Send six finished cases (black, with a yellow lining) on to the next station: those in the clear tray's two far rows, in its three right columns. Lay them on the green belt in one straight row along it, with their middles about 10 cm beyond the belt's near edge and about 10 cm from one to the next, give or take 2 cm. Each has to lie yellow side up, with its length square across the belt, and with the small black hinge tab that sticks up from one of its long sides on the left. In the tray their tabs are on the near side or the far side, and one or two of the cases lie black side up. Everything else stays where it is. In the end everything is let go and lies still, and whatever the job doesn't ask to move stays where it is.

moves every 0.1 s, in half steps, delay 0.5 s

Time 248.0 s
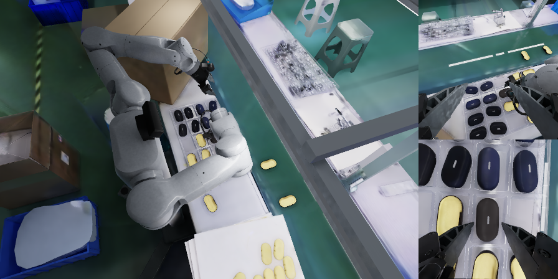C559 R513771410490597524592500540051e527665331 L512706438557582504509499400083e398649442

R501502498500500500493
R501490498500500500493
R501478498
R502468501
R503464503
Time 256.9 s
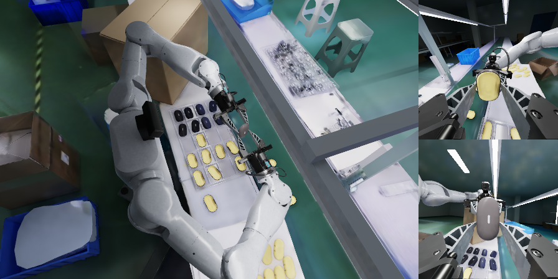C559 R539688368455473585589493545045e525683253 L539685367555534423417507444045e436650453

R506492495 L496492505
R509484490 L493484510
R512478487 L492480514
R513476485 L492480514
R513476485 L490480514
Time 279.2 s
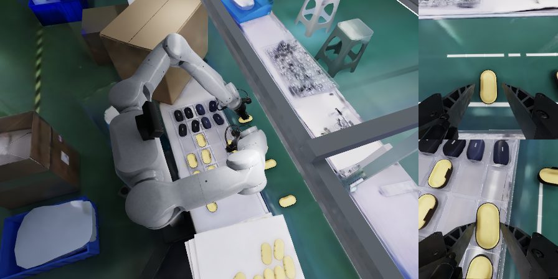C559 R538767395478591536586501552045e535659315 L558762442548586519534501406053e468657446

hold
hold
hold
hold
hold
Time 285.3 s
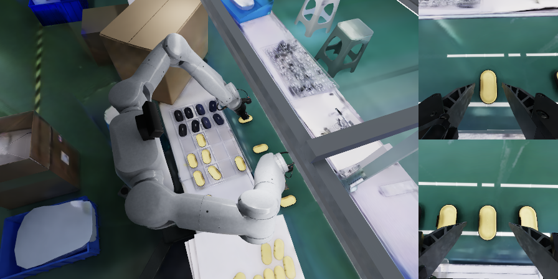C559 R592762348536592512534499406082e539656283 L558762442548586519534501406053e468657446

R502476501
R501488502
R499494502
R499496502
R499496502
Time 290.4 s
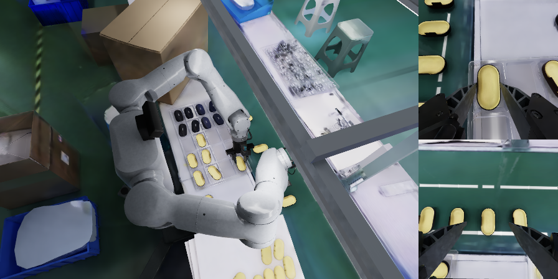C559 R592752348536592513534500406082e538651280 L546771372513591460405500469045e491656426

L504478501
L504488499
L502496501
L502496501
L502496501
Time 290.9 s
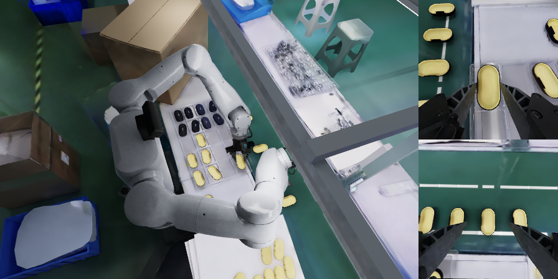C559 R592752348536592513534500406082e538651280 L546764372512591460404500470045e490652427

L502496501
hold
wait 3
L504498499498496499490e500500500
L520496497495488496490e499502502
L538492496494478492490e496506505
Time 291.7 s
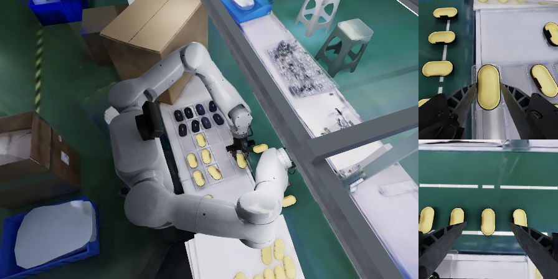C559 R592752348536592513534500406082e538651280 L546763372513591460405500470045e490651428

L556488500491468489490e496510507
L567486507487458488490e495512509
L577486520487448488490e493514510
L579486535486440490490e492516512
L574488555488436492490e490518514
L564494575491432495490e489518516
L550502587494430500490e490518514
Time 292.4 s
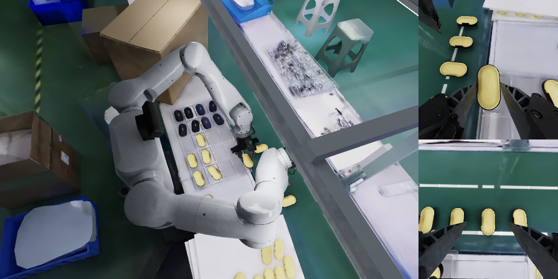C559 R592752348536592513534500406082e538651280 L555760372526587458412503452045e489652429

L531510596496430505490e490518514
L511516599497432510490e488518513
L493522596498436514490e488518513
L476526589499442516490e490516512
L465528577499448516490e491514510
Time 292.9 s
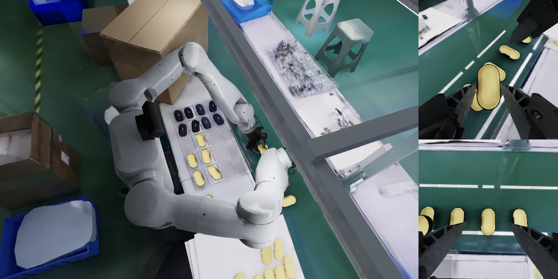C559 R592752348536592513534500406082e538651280 L575757387555580476460500409045e486656432

L459526563499456516490e491512510
L461522549499464516490e491512508
L469516535501474513490e494510505
L482510520500486508490e497506503
L491506508499494504490e499502502
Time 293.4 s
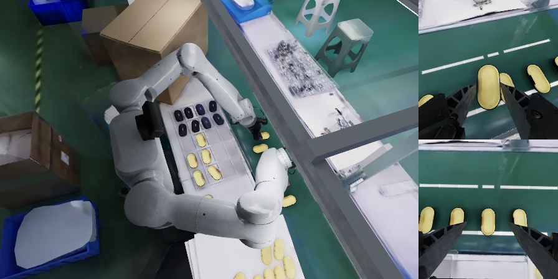C559 R592752348536592513534500406082e538651280 L573762410549587506515498401045e484659435

L499504504
L499504504
L499502504
hold
hold
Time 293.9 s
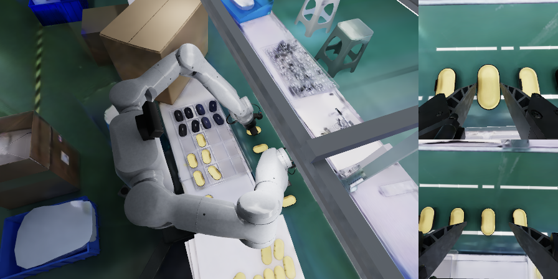C559 R592752348536592513534500406082e538651280 L566765417538591514534500406045e483661436

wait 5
L500512500
L500524500
L499530498499502502490
L501530498
L501522498
L501514498
L502504499500502500514
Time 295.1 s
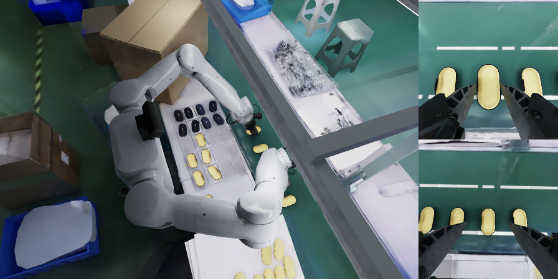C559 R592752348536592513534500406082e538651280 L566766418538591514535500406045e483662436

L502502499500502500508
L501494498
L501488498
L501484498
L502482501
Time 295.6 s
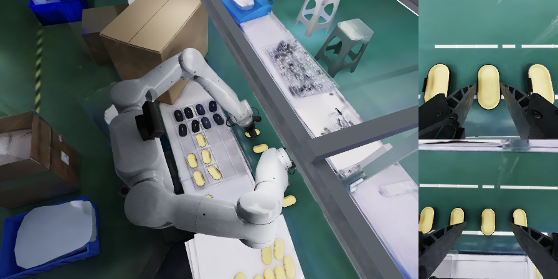C559 R592752348536592513534500406082e538651280 L566772418537592514535500406048e484665435

L502480499
L503480497
L503474497500500500529
L501468498500500500529
L503464497501500498518
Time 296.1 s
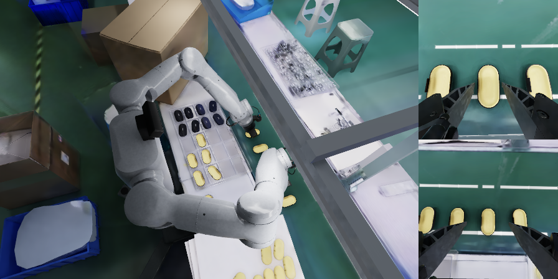C559 R592752348536592513534500406082e538651280 L566770418537592514534500406053e484664435

L502466499
L503466497
L502464499
L503464497
L503466497
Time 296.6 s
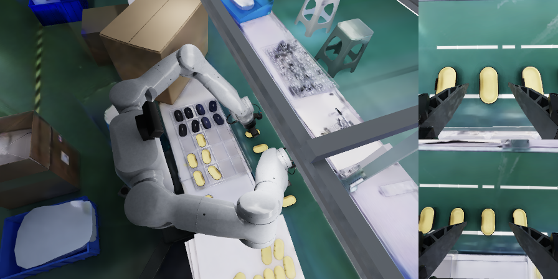C559 R592752348536592513534500406082e538651280 L566764418537592515535501406081e483661436

L502466499
L502466499
L502476499
L503488497
L501496498
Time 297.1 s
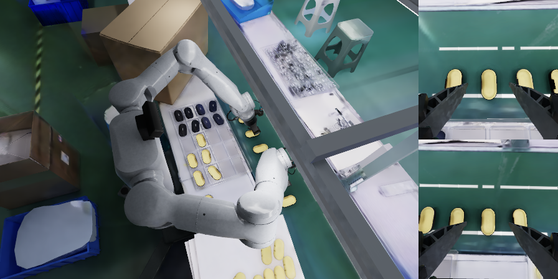C559 R592752348536592513534500406082e538651280 L566758418537592515535501406081e481657437

L501496498
L501496498
L501496498
L501496498
hold
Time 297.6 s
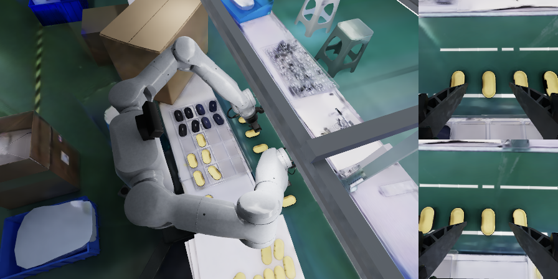C559 R592752348536592513534500406082e538651280 L566753418537592515535501406081e480655438

hold
hold
hold
hold
hold
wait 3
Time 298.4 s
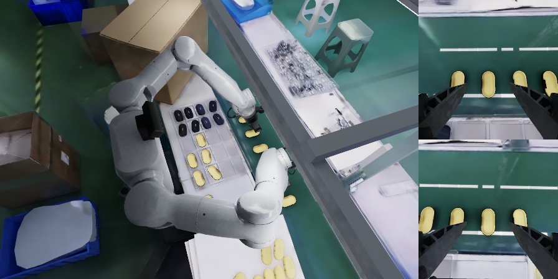C559 R592752348536592513534500406082e538651280 L566753418537592514534501406081e480655438

hold
hold
hold
hold
hold
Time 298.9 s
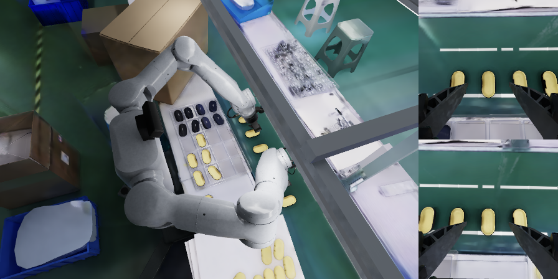C559 R592752348536592513534500406082e538651280 L566753418537592514534501406081e480655438

done
